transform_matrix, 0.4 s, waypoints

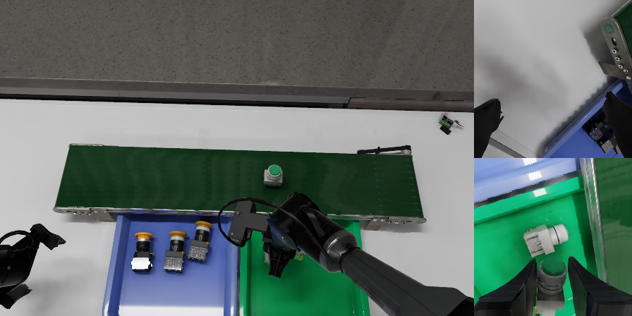R 270 -104 85, 17 -2 -99, 95 -26 16, 29. L 216 334 93, 31 -19 -93, 75 -56 36, 99. Camera 17 -7 871, 48 -1 -88, 1 -100 2
right matrix: 0.257 0.952 0.166 0.270 0.966 -0.258 -0.017 -0.104 0.027 0.165 -0.986 0.085; gripper: 0.029
left matrix: 0.589 0.745 0.313 0.216 0.808 -0.559 -0.189 0.334 0.034 0.364 -0.931 0.093; gripper: 0.099

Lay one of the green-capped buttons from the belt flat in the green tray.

right matrix: 0.807 0.590 0.006 0.273 0.590 -0.807 -0.025 -0.147 -0.010 0.024 -1.000 0.054; gripper: 0.000
left matrix: 0.589 0.744 0.314 0.216 0.807 -0.559 -0.189 0.334 0.035 0.365 -0.930 0.093; gripper: 0.100
